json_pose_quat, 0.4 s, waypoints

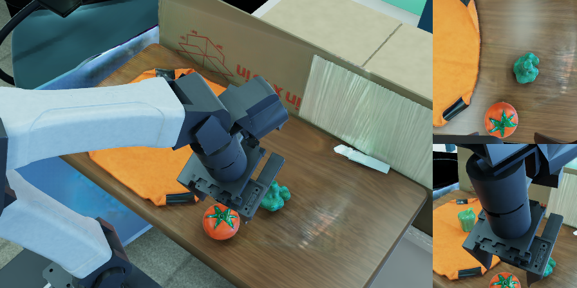R 198 -79 83, 37 2 -93, 10 -100 2, 74. Camera -154 -346 759, 50 40 -77, 62 -78 0
{"arm": {"position": [0.198, -0.079, 0.083], "rotation": [0.001, -0.981, -0.049, -0.186], "gripper": 0.074}}

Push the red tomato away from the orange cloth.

{"arm": {"position": [0.185, -0.074, 0.080], "rotation": [0.009, -0.983, -0.071, -0.170]}}
